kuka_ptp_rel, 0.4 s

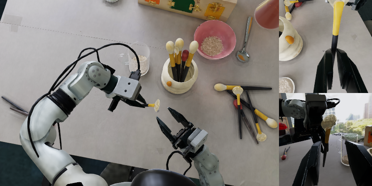R joints -3 -19 26 -20 24 -7 27, 239 22 155, 51 82 25, 86 -51 -10, 34. L joints -62 71 -57 5 -47 3 -72, 261 90 126, -13 -81 -58, -99 17 -1, 7. Camera 91 54 908, 24 6 -97, 25 -97 0

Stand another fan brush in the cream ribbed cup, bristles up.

R: GRIP(33.6)
L: PTP_REL {A1 -0.21, A2 -0.31, A3 -0.09, A4 0.19, A5 -0.06, A6 0.42, A7 -0.26}
L: GRIP(0.0)
